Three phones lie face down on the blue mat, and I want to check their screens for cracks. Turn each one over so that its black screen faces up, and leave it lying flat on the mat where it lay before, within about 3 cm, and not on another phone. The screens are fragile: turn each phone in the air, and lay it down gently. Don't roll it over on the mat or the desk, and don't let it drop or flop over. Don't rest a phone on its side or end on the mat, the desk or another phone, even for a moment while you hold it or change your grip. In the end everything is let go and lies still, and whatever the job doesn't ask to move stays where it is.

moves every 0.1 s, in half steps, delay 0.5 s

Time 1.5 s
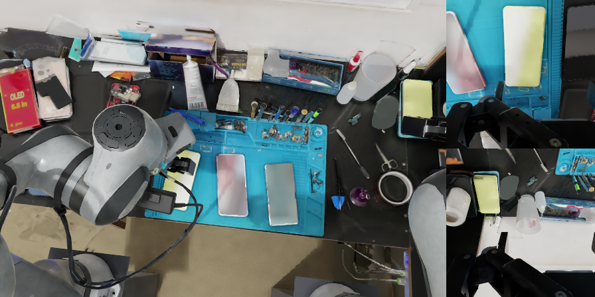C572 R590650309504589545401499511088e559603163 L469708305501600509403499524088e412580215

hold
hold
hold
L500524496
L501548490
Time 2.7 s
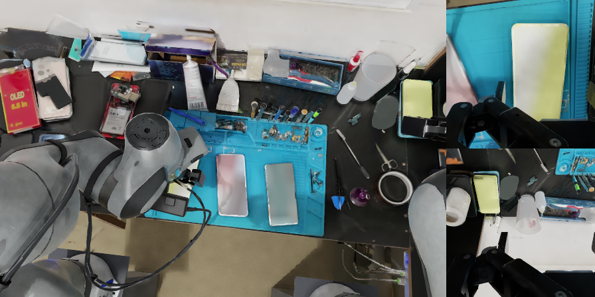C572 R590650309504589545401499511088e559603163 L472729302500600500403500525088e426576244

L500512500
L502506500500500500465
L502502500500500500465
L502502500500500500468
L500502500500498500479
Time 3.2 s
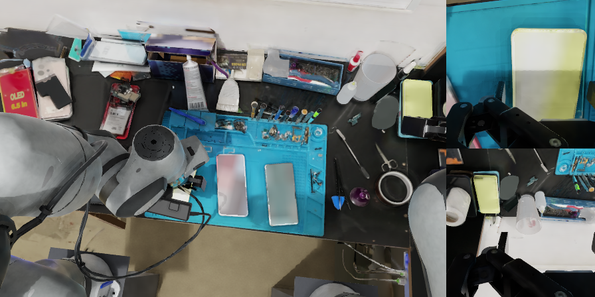C572 R590650309504589545401499511088e559603163 L472740302500600500403500524088e431579260

L500502500500498500481
L502502500500500500481
L502502500500500500481
L502494500
L502488500
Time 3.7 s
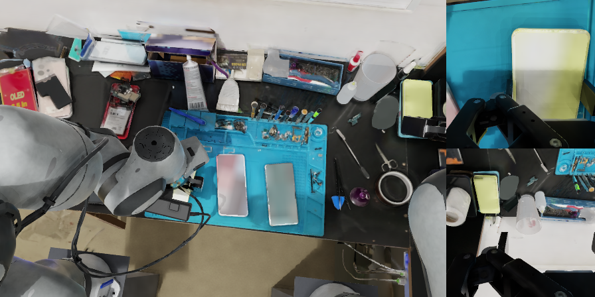C572 R590650309504589545401499511088e559603163 L472741302500600500403500524072e431579262

R478500519499498508500 L502468500500500498490
R458502535498496518500 L498452502
R421504564494490533500 L499426506498498486490
R402506576493488543500 L503410510497498476490
R386508576492486551500 L509388521493496455490e419492377
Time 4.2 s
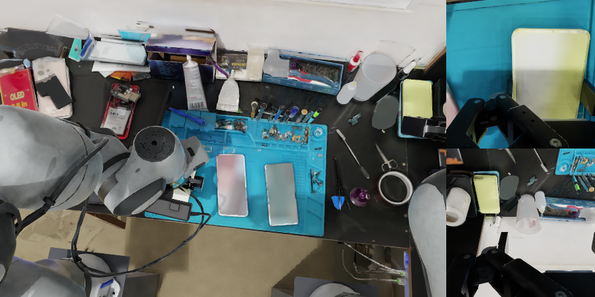C572 R590650309504589545401499511088e560602164 L472741302500600500403500524072e431579260

R387510566492486553500 L511376525492496445490
R383516552492484555500 L514390531491496439490
R381520548492484555500 L513406529491494439490
R380526538493484557500 L517416528491494437490
R377526531493484559500 L515418526493496436490
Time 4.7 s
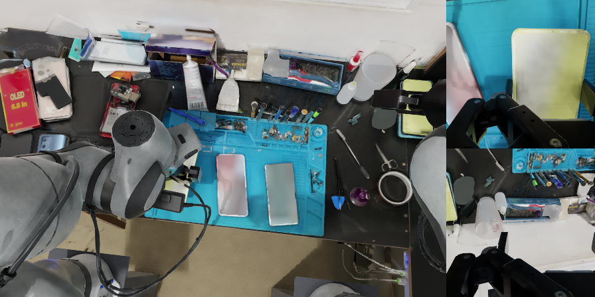C572 R572651321478589540404474505088e571592175 L473725305512599499403512522072e424576242

R377532516493484559500 L515424522493496436490
R378536510493484557500 L512428521493494438490
R381538500493486557500 L510434519493494438490
R383540496493486557500 L510436519493494438490
R385546483494486553500 L508442513493494436490
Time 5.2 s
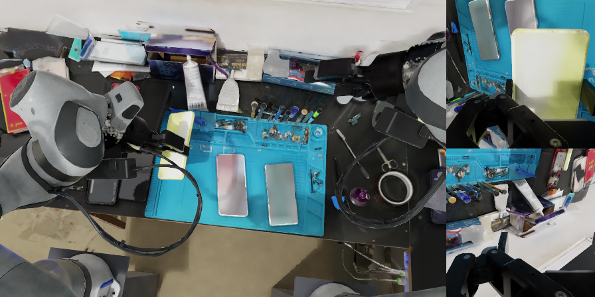C572 R541657332432568526428430497088e586582199 L476699312562578494423562514072e406577227

R387548481494488551500 L505444511495494436490
R411538480494490539500 L503458506496496450490
R438532487497494529500 L503468506498496464490
R475506497500498514500 L504478504500498482490
R494498501 L502486502501500492490
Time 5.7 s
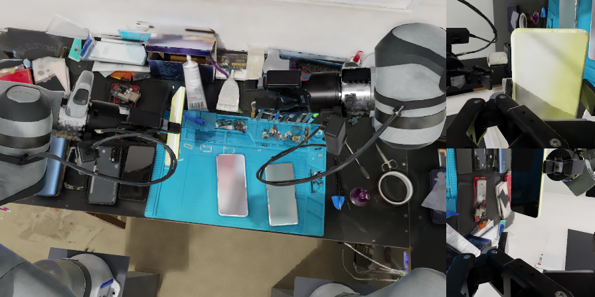C572 R509667330404526510474404497088e583578227 L478682317594533494467594504072e402577235

R504494504 L500492500
R502496502 L502492500
L502492500
L502492500
L500494502
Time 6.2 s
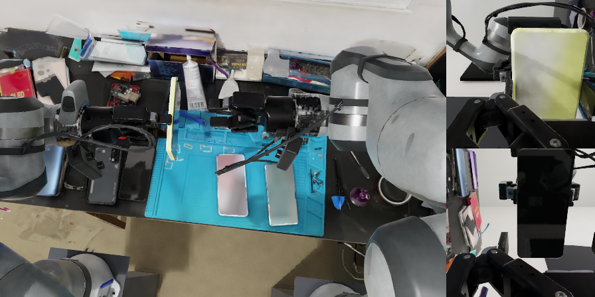C572 R492675325400500503500400500088e559580250 L479675318600501497499600500072e407576251

L500496502
hold
hold
hold
R472500501
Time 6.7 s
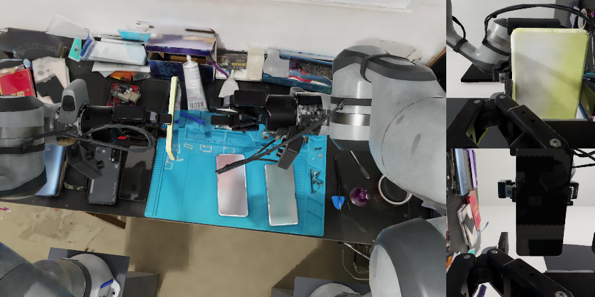C572 R492674326400500503500400500088e559580249 L479674318600500496500600500072e407576251

R444500503
R424502503
R426504505
R448502506
R464502506
R482500504
R488500503
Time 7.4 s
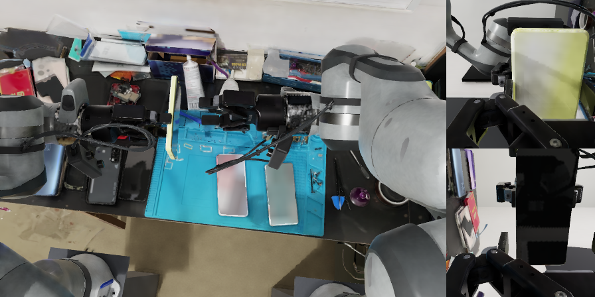C572 R485674326400500502500400500088e558580249 L479674318600500496500600500072e407576251

R494502503500502500465
R496502502500502500465
R498502500500500500468
R498500500500500500477
R498500500500500500480
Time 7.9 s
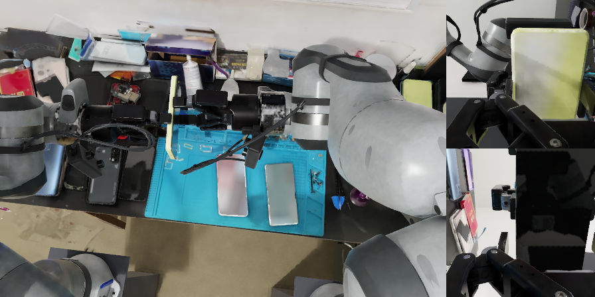C572 R474674326400500503500400500088e554581249 L479674318600500496500600500072e407576251

R498500500500500500480
R498500500500500500480 L500500498500500500516
L500500498500500500516
L476500499500500500516
L452504502498498502508
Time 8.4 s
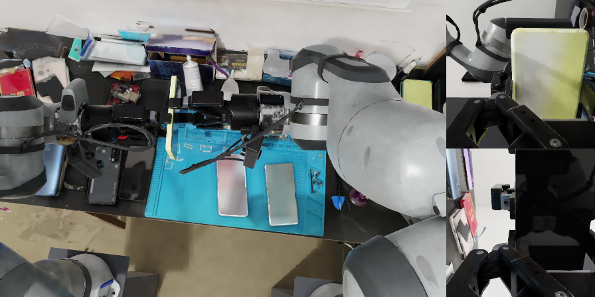C572 R474674326400500503500400500072e553581249 L479674318600500496500600500072e407576251

R502502500499502492490 L420502501
R502508496498502480490 L409500501
R499514488496504464490 L403502501
R500518486493504455490 L403506501
R500532482492504447490 L418506502
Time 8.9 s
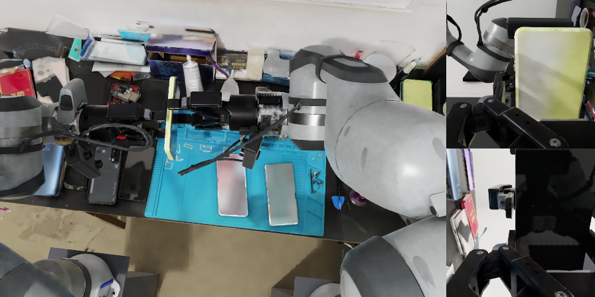C572 R473674326400501503499400500072e554581249 L476674318600500497500600500088e407576251

R500540482493504444490 L428504500
R498552480493506442490 L450504500
R499554478491506443490 L460504499
R499562478493506444490 L482504498
R502566480493506444490 L492504497
